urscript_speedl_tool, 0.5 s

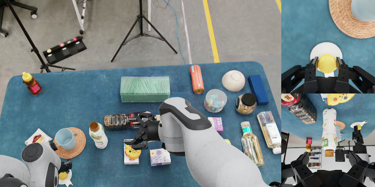R -70 960 365, -86 48 18, -20 1 -98, 85. L -371 1141 240, 0 100 0, 87 0 50, 38. Camera 1178, -2 87 49, 100 2 0

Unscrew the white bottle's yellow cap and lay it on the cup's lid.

speedl(in_tool([-0.001, 0.001, -0.001, 0.00, 0.00, 0.00]), a=5) # right
rq_move(0) # right
speedl(in_tool([0.000, -0.001, 0.001, 0.00, 0.00, 0.00]), a=5) # left
rq_move(254) # left
